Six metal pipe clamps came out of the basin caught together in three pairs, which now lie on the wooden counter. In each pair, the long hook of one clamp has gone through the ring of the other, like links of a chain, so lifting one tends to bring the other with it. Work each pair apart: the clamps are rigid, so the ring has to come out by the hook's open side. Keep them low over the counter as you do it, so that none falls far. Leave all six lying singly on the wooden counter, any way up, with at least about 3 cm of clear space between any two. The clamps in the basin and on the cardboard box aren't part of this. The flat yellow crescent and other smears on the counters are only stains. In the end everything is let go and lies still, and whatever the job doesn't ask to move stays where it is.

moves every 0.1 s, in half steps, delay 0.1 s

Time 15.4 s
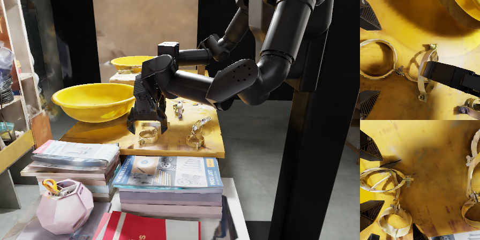C522 R476610509485592465471462412070e548541580 L471612483500588548600499502099e545543411

R499512496499496496500 L499510510
R497512497501496498500 L501510511503502497500
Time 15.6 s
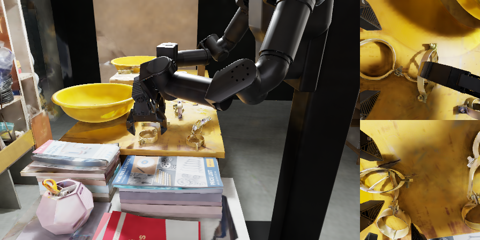C522 R475611509487593464472462412070e547541579 L471613484501588548600498502099e544543412

R497508495 L501506509
R498504499501498498460 L499502504502502499460
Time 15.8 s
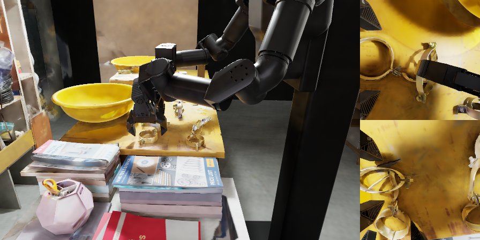C522 R475612508488593464473462412070e545540579 L471614485502587549600497501099e544543413

R501500498501500498460 L501500502502502499460
R501498498500500500460 L500500500500500500460
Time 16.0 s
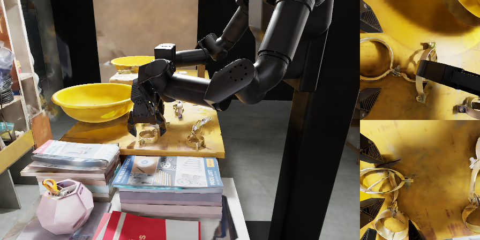C522 R475613508488593464473462411054e545540578 L471614485503587550600497500083e543543413

R500500500500500500460 L499498502500500500460
R500500500500500500460 L501498502500500500460
